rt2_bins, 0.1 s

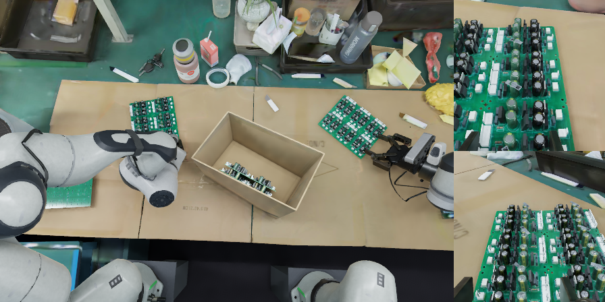R 520 -514 50, 57 66 -49, 75 -66 0, 78. L 512 258 14, 72 17 -67, 23 -97 0, 64. Camera 164 7 1073, 28 1 -96, 4 -100 0

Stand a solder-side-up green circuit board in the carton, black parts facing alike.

0 129 127 128 129 127 128 28 129 128 134 126 136 128 187
